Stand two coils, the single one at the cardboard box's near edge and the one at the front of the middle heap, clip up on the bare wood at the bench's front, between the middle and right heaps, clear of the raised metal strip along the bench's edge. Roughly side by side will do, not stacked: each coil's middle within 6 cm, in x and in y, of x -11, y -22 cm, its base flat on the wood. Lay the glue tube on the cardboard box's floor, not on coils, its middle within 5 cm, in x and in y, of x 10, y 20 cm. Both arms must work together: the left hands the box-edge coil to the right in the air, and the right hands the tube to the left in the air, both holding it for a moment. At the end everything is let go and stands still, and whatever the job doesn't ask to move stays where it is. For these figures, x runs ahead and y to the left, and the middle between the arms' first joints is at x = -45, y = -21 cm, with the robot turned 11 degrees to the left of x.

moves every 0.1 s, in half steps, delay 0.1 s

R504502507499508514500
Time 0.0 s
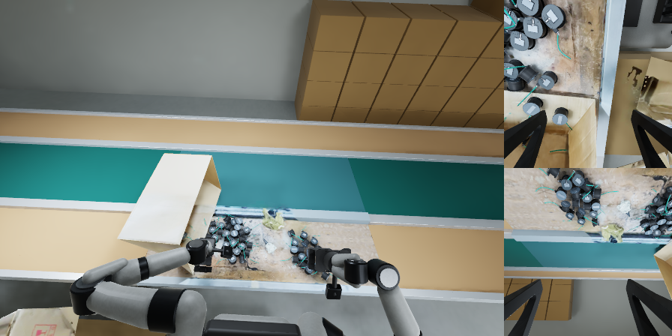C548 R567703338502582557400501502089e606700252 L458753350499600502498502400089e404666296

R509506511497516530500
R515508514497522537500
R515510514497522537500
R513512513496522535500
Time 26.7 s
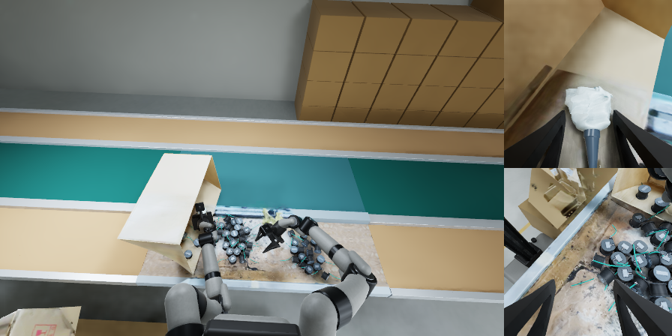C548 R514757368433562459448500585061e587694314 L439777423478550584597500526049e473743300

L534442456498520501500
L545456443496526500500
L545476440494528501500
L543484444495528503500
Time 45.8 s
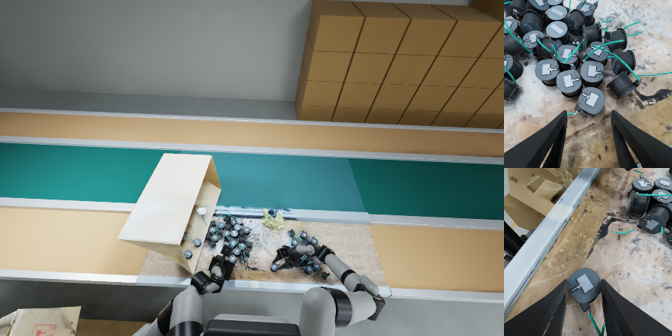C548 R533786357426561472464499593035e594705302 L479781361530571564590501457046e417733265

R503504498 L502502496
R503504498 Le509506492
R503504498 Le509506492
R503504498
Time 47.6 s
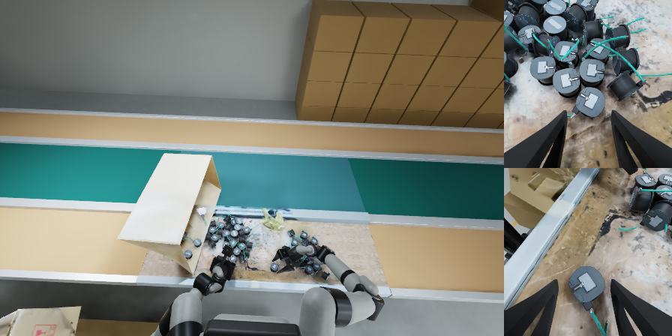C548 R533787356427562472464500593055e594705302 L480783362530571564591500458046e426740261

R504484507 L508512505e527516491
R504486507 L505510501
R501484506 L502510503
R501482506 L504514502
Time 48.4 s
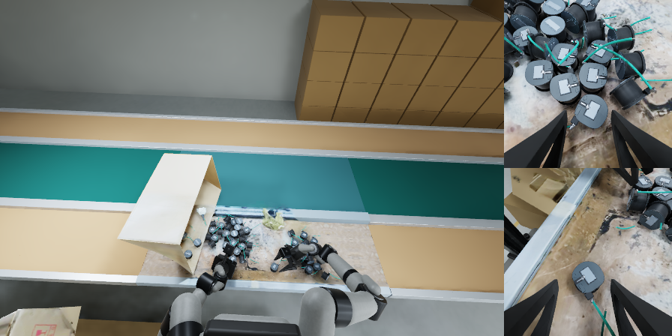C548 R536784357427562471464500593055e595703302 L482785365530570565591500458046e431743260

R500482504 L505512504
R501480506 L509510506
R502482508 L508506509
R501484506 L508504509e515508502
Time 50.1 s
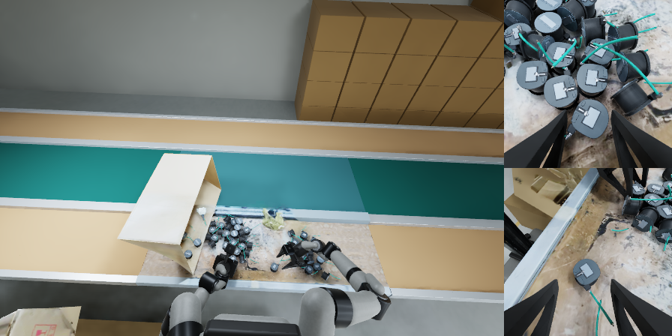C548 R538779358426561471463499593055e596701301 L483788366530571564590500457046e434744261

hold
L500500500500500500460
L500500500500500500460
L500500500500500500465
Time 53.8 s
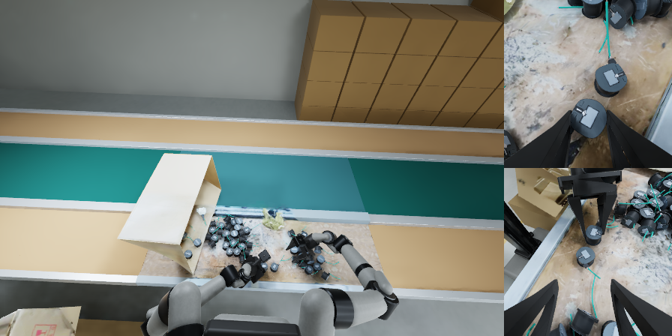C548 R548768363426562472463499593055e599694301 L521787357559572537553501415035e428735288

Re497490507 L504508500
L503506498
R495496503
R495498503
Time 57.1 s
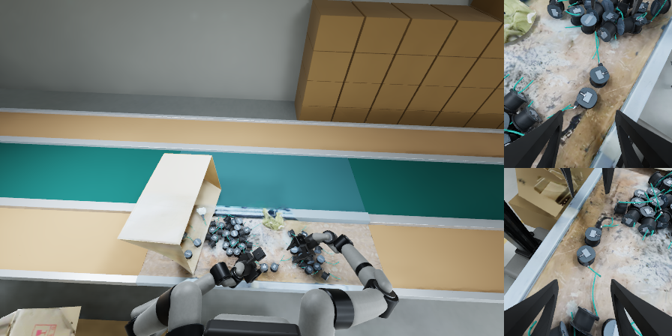C548 R549768363427562472463499593055e598693302 L514769352560571537552500415055e418727287

hold
hold
hold
hold
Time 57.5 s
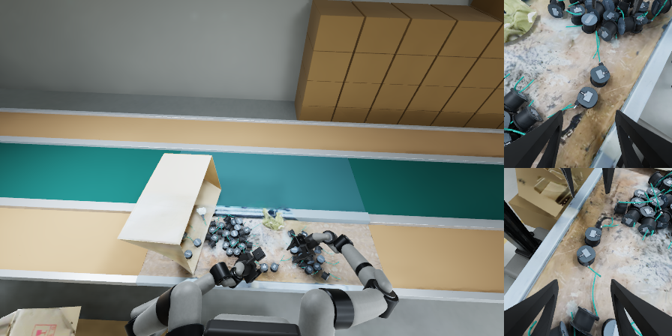C548 R549768363427562472463499593055e598693302 L514769352560571537552500415055e418727287

hold
hold
hold
hold
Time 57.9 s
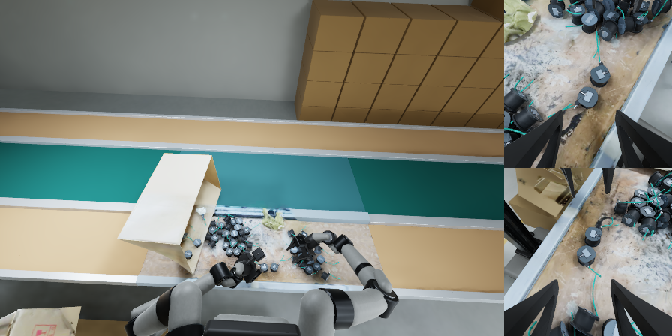C548 R549768363427562472463499593055e598693302 L514769352560571537552500415055e418727287

hold
hold
hold
hold
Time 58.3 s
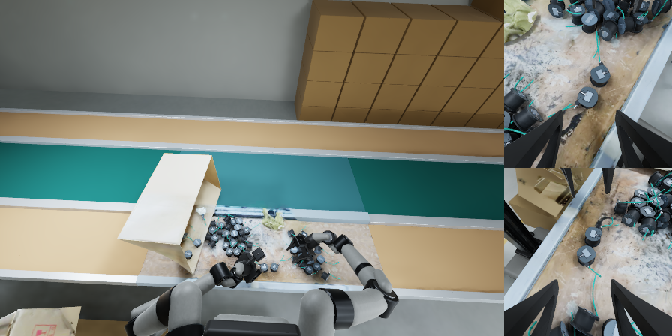C548 R549768363427562472463499593055e598693302 L514769352560571537552500415055e418727287

done
